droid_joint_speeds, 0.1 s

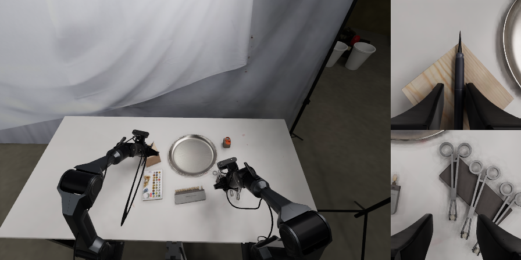R joints 28 82 -40 -2 35 6, 268 -198 108, 31 11 -94, 32 -95 0, 44. L joints -16 110 -66 -7 19 10, 450 190 92, 53 -15 -84, -27 -96 1, 21. Camera -117 -53 956, 63 0 -78, 0 -100 0

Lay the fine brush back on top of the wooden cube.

[0.00, 0.00, 0.00, 0.00, 0.00, 0.00, 0.55, 0.01, -0.40, 0.13, 0.08, 0.31, -0.11, 0.69]
